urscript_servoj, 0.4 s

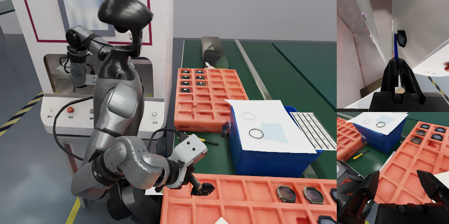R joints 21 -37 -71 -47 27 74 72, 168 -284 182, 76 31 -58, 34 -94 -5, 80. L joints 103 51 5 -12 -47 3 53, -240 432 119, -27 85 -45, -9 -49 -87, 5. Camera 33 -637 606, 14 82 -55, 99 -16 0
servoj([0.3630, -0.6517, -1.2355, -0.8210, 0.4656, 1.2887, 1.2583]) # right
rq_move(0) # right
servoj([1.8001, 0.8958, 0.0858, -0.2142, -0.8288, 0.0576, 0.9236]) # left
rq_move(238) # left

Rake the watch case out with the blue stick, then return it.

servoj([1.9401, 0.9194, 0.1039, -0.2925, -0.8211, 0.0049, 0.8432]) # left
rq_move(255) # left
